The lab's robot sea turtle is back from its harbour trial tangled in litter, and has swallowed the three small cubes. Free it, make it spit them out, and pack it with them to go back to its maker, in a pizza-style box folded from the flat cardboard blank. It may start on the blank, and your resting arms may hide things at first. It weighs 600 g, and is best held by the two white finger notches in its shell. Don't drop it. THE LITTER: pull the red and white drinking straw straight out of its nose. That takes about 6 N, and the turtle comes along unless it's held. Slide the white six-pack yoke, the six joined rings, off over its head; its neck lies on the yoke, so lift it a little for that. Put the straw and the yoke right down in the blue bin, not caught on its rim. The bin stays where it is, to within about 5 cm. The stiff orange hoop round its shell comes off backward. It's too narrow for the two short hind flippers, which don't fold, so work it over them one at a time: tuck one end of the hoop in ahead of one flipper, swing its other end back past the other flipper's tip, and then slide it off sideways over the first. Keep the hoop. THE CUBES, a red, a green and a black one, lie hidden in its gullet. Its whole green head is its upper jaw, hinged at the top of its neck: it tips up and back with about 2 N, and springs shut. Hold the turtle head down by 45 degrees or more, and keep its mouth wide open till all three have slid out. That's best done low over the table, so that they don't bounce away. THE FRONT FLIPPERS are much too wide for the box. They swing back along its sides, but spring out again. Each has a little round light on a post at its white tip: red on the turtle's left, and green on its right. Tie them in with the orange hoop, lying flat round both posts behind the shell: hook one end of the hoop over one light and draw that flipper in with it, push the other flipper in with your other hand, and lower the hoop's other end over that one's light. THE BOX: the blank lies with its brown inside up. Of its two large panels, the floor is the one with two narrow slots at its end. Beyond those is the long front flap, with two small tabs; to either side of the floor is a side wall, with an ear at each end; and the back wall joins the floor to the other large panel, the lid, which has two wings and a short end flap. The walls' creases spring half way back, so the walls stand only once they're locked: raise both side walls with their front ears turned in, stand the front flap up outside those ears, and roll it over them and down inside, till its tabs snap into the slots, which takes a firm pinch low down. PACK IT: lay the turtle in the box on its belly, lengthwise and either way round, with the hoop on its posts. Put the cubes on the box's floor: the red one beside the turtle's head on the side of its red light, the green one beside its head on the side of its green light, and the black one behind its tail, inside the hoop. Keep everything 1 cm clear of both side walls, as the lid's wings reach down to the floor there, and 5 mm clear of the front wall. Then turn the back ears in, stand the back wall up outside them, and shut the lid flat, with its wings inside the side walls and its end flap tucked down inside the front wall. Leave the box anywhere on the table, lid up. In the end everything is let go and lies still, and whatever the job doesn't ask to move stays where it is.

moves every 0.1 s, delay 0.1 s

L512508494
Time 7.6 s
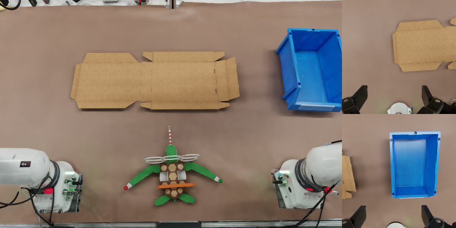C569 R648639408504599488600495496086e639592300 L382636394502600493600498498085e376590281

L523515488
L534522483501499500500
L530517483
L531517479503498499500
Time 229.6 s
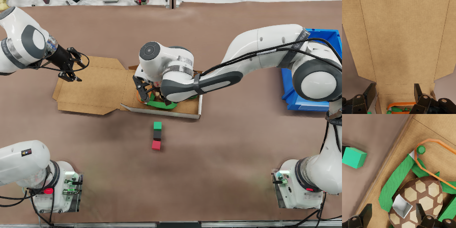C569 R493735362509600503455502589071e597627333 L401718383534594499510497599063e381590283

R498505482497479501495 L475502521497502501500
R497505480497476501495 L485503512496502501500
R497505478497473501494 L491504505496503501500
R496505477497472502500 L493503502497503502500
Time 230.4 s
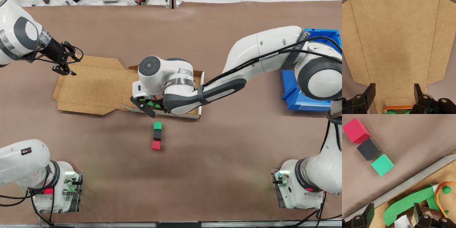C569 R489735348505600503417502556064e598625332 L395717389535594499510497599063e378591289

R496505477497472501500 L493503501497502502500
R495505477496472502500 L492503502497502502500
R497506484497480501500 L492503502497502502500
R498507486496481501500e500501501 L494503502
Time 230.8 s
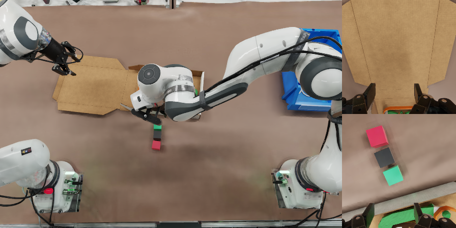C569 R487735341503600503406502534064e598625332 L394717389535594498512498599063e378591289

R497507487496482501500 L494503502
R497507486497482501500 L495503502
R498506489497487501500 L495502502
R498505490497488501500 L495502502
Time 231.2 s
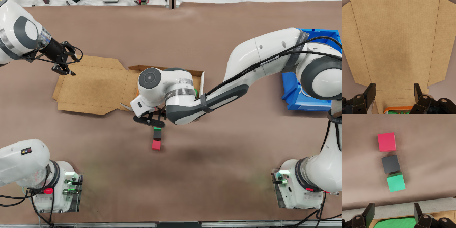C569 R487736338501600502402501519064e598625332 L394717389535594498512498599063e378591290

R498505491497489501500 L495502501
R498504491497488500500 L495502501
R498505491498488500500 L495502501
R498505490498487500500 L494502501
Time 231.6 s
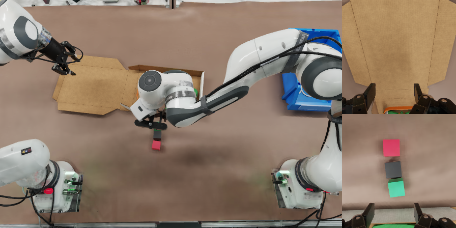C569 R486735335500600502401500510064e598625332 L394717389535594497512498599063e377591290

R499506493498490500500 L494502501
R499506495497493500500 L496502502
R499506498497496500500 L497502502
R499506499497497500500 L497502502
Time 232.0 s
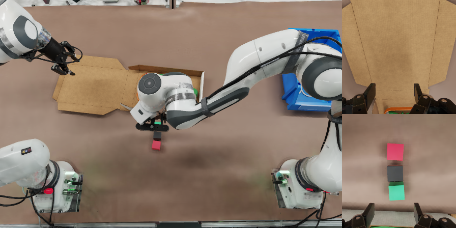C569 R486735333500600502400500504064e598624331 L394717389534594497512499599063e377591290

R499506499497497500500 L497502501
R499506499497497500500 L497502501
R499506499497497500500 L498502501
R499506499497497500500 L498501501
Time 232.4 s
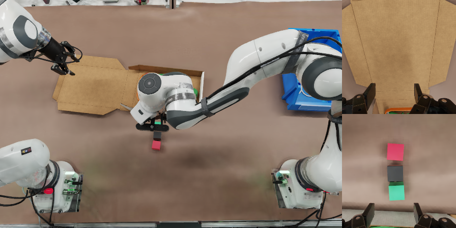C569 R486735333500600502400500504064e598624332 L393718389534594496513499599063e377591290

R499506499497497500500
R499506499497498500500
R499506499
R498505499
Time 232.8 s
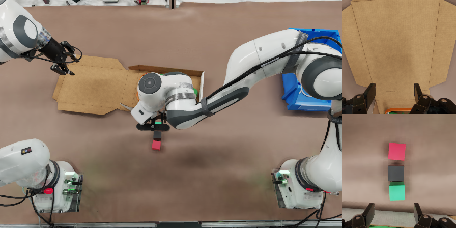C569 R486736333501600502400500501064e598625332 L393718389534594496513500599063e377591291

R498503498
R497502498
R497501498
R497501499
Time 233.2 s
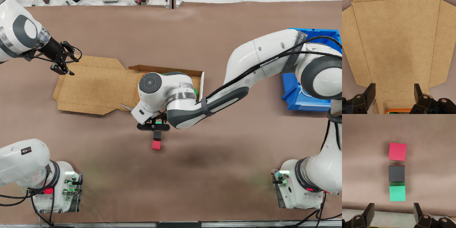C569 R486736333501600501400501501064e598625332 L393718389534594496512500599063e377591291

R497501499
R497501499
R497501499
R497501499
R497501499
R498501499
R498501498
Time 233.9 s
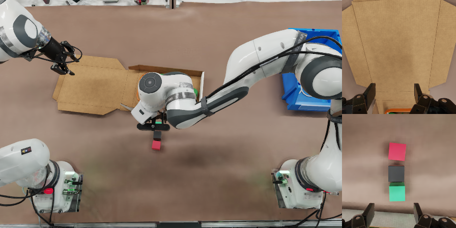C569 R486737333500600501400500501064e598625332 L393718390534594496512500599063e377591291

R499500498
R499500498
R499499498
R499499498
R499499498
R499499498
R500499498
R499509497
R499519496
R499528496
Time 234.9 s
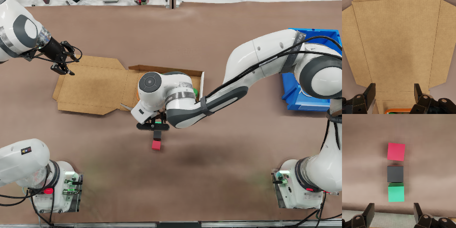C569 R485737333500600500400500501064e598627333 L393718390534594496512500599063e377591291

R499533497
R499526499
R498523501503499500500
R497520504504499500500
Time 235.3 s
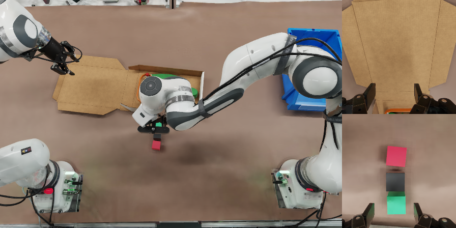C569 R486745331500600496400501501064e596630334 L393718390534594496512500599063e377591291

R497516505504500500500
R497516506504500500500
R497515506504500501500
R498514506504501501500
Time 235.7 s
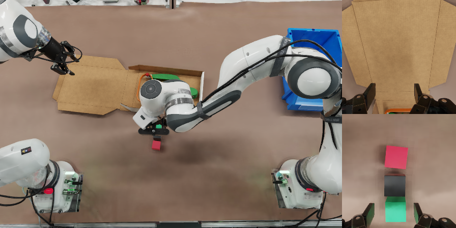C569 R485750330501600496400501500064e594633335 L393718390534594496512500599063e377591291

R498510506504501500500
R499510506504501500500
R498510506505501500500
R498511506505501500500
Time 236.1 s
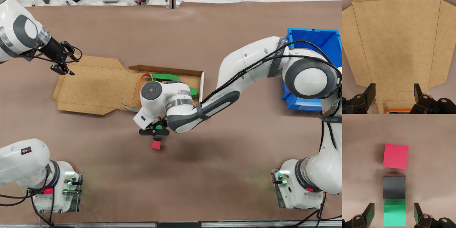C569 R485753330500600495400500500064e594634336 L393718390534594496512500599063e377591291

R498511505505501500500
R498508505504501500500
R498506506504502500500
R499504506504502500500
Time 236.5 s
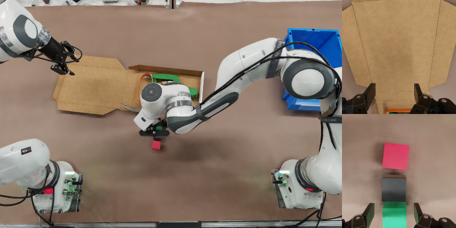C569 R485755330500600496400500499064e593635336 L393718390534594496512500599063e377591291

R499503507505502500500
R499503506505502500500
R499503506505502500500
R499502506504502500500
R499502506504502500500
R499502506504502500500
R499503505504502500500
R500503505504502500500
R500503504504501500500
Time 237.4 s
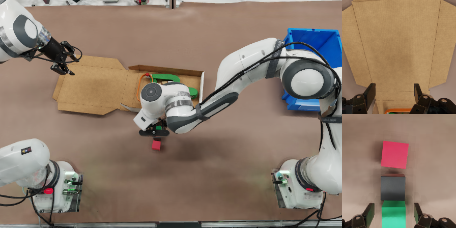C569 R485755331500600496400500499064e593635336 L393718390534594496512500599063e377591291

R500502504504501500500
R500502504503501500500
R500502504503502500500
R500502504503502500500
R500502504503501500500
R499501503503501500500
R499501503503501500500
R499501503503501500500
R500501504503501500500
R500502504503501500460
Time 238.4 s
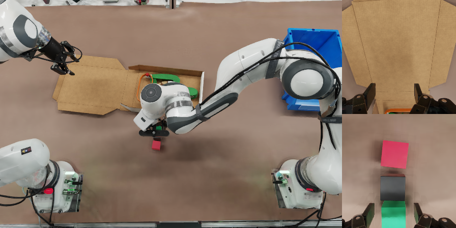C569 R485755331500600497400500499064e593635335 L393718390534594496512500599063e377591291

R500501503503501500460
R500501503502501500460
R500501503502501500460
R500501503502501500466
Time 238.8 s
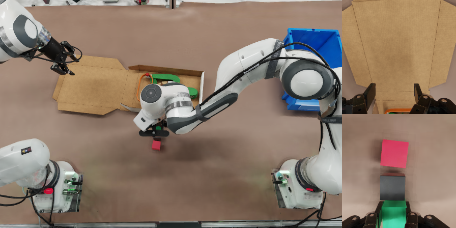C569 R485755331500600498400500499035e593635335 L393718390534594496512500599063e377591291

R500501503502501500466
R500501502502501500466
R500501502
R500501502
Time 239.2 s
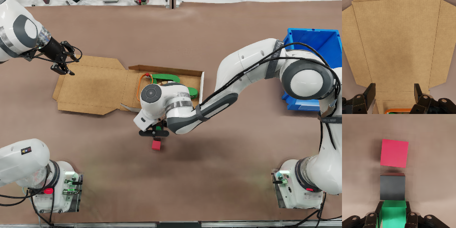C569 R485755331500600498400500500035e593635335 L393718390534594496512500599063e377591291

R500501502
R500501502
R500482502
R501463502
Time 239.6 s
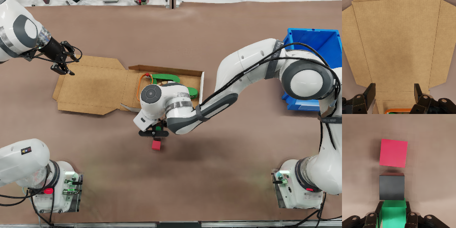C569 R485755331500600498400500500035e593635335 L393718390534594496512500599063e377591291

R504445504
R511432504
R527439510499502498490
R540452515498502497490
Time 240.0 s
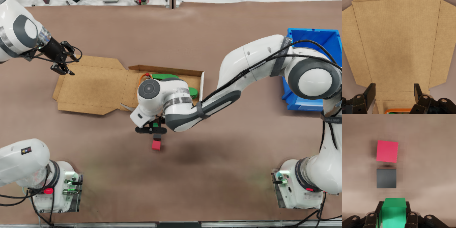C569 R482743333498600501400498502035e595631334 L393718390534594496512500599063e377591291

R545470514498500497490
R551485515497500497490
R553493514496500497490
R548495511496499498490
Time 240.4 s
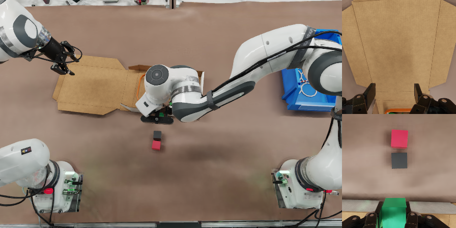C569 R491734341498600502400498505035e603623334 L393718390534594496512500599063e377591291

R547495512496500499490
R548494513496500499490
R545493511496500499490
R547492513497500499490
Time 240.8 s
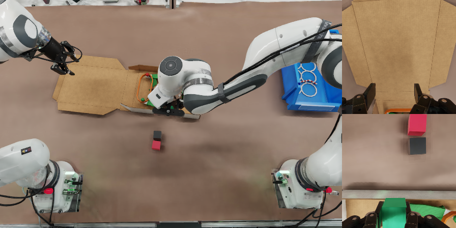C569 R501735348499600500400499508035e612620336 L393718390534594496512500599063e377591291

R548492514497500499490
R544492511
R542494510497500499490
R537495507
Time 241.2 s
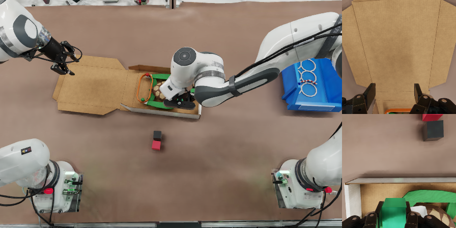C569 R512735356499600499400499510035e619617337 L393718390534594496512500599063e377591291

R533496505e518481486
R529496502e515482486
R525495500498499499490
R521497498
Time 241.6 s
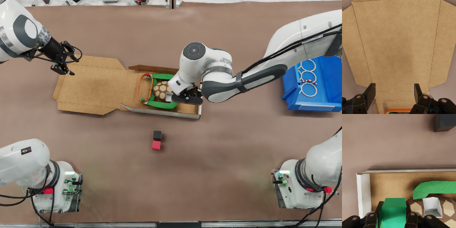C569 R519736360499600498401499511035e624615337 L393718390534594496512500599063e377591291

R517500496
R515502495
R514504495
R513505497
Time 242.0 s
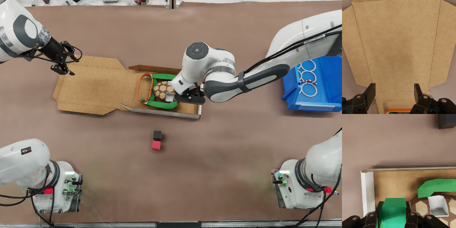C569 R521737361500600498401500512035e625615336 L393718390534594496512500599063e377591291

R512504497
R510502497
R509500496
R507498496
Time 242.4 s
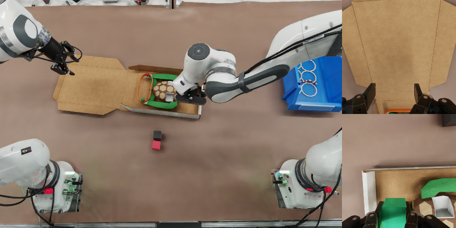C569 R523739361500600498401500512035e625615337 L393718390534594496512500599063e377591291

R507498496
R507498496
R507498496
R507498496
R507498496
R507497497
R506496498
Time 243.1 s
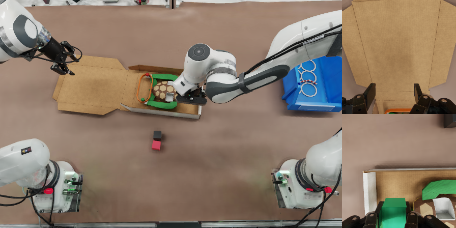C569 R523739360500600497401500510035e625615336 L393718390534594496512500599063e377591291

R505496499
R504496499
R504497499
R503498499
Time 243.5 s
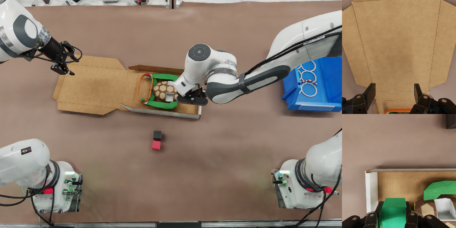C569 R524739360500600498400500510035e625614336 L393718390534594496512500599063e377591291

R503498499
R503498499
R503498499
R503497499
R503497499
R502498500
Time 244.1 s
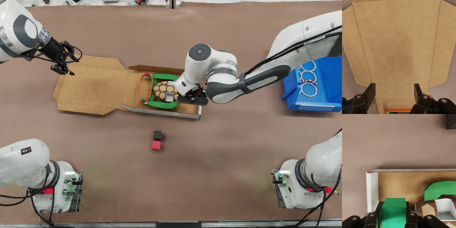C569 R524739360500600497400500510035e625614335 L393718390534594496512500599063e377591291

R501498499
hold
hold
hold
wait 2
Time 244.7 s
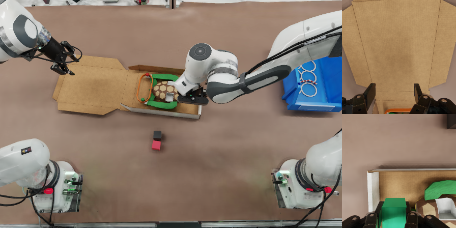C569 R524739360500600497400501510035e626613335 L393718390534594496512500599063e377591291

R500507499
R500515499
R499522499
R498527499
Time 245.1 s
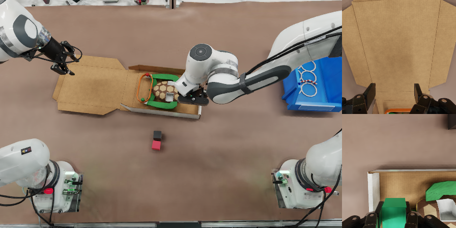C569 R525740360500600497401500510035e625613335 L393718390534594496512500599063e377591291

R495528499
R493529500
R492528500 L513503493501506501500
R492527500 L526505485501511502500
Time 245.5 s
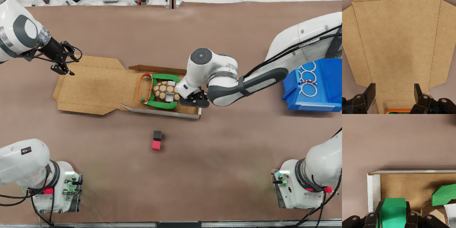C569 R526745359501600497400501510035e624615336 L393718389534594495512500599063e377591291

R491525501 L534507480502515503500
R491525501 L538507477502517504500
R490524501 L537508477503518505500
R490524501 L533507479503517505500
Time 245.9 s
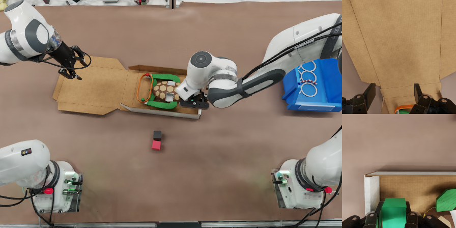C569 R527750359501600496400501509035e623617337 L404720383531595491526501596063e379591289

R490520502 L533508479504518505500
R490516502 L534508479504518504500
R489513503 L533507479504518504500
R489511503 L534507478504518504500
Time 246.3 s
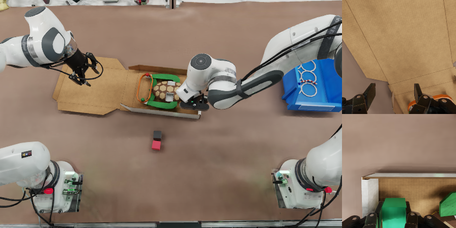C569 R527752359501600496400501509035e622618338 L415722376525596488543500590063e382591287

R489511503 L535507478504518504500
R490511503 L535507479504518504500
R490512502501502501514 L535507478504518503500
R490512502501502500514 L536507478504518503500
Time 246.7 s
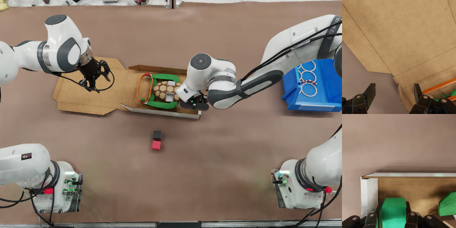C569 R527752359500600496400501509035e622618338 L427724369519597486558500581063e385591284

R491512502501501500514 L536507478504518503500
R491506502501501500511 L536507478504518503500
R492500502 L538507477504518502500
R493494502 L539507477504517502500
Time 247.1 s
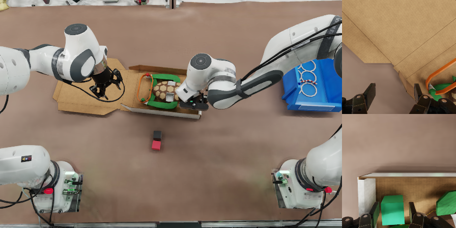C569 R526752359500600496400500509049e622618338 L438726361513598486572500569063e387591283

R493489502 L539508477504517502500
R496485502 L540509476504517501500
R499483502 L541509476504516501500
R500480501 L542511475504516500500
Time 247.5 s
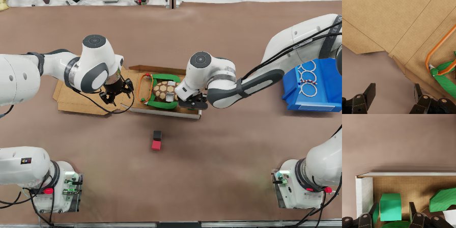C569 R524749359498600497400498509050e623617338 L448728352507599488584500554063e389591281

R501478500 L544511474503516500500
R501477500 L544512474502515500500
R503470500 L545512472502515499500
R504463499 L547512471502515499500
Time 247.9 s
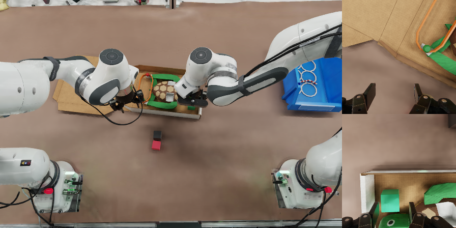C569 R524742360498600497400498510050e625614336 L458730344502600493593501537063e391591281

R505459500 L547511472502515498500
R517464499 L548510471501515498500
R529471497 L549509470501515498500
R538479496 L548508470500514497500
